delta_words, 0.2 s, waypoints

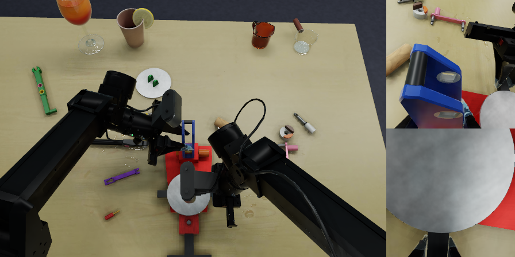R 54 714 172, -26 97 -1, -1 0 100, 16. L -19 663 279, 87 49 -10, 1 -21 -98, 36. Camera 746, 0 91 42, 100 0 0

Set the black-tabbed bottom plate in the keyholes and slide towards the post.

R down 3 tipaway 0 close 16 L right 0 tipaway 0 close 36
